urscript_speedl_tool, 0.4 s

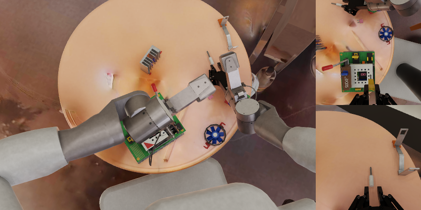R 190 1274 427, -26 60 76, 95 0 32, 17. L 30 1034 200, 22 97 15, 56 0 -83, 11. Camera 1304, 0 97 23, 100 0 0

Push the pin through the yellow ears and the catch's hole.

speedl(in_tool([0.002, 0.000, 0.017, 0.00, 0.00, 0.00]), a=5) # right
rq_move(198) # right
speedl(in_tool([0.000, 0.000, 0.000, 0.00, 0.00, 0.00]), a=5) # left
rq_move(255) # left
